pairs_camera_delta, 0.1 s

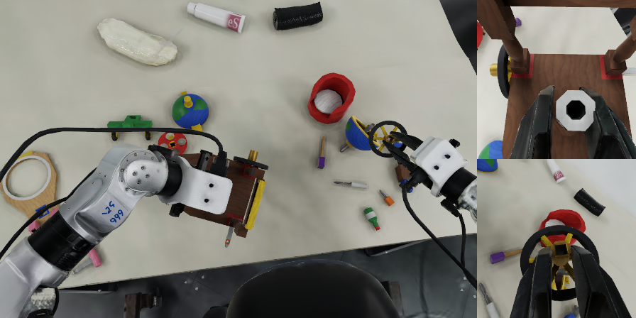R 257 -30 579, -55 -59 59, 65 -75 -14, 14. L -24 53 551, 65 22 73, -28 96 -3, 20. Camera 686, 0 -37 -93

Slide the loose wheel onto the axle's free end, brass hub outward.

R: position x=-30 y=+6 z=-13 rotation rx=+3.8 ry=+2.3 rz=-11.1 grip=-14 | L: position x=+6 y=+0 z=+2 rotation rx=-5.0 ry=-0.5 rz=-9.9 grip=-20
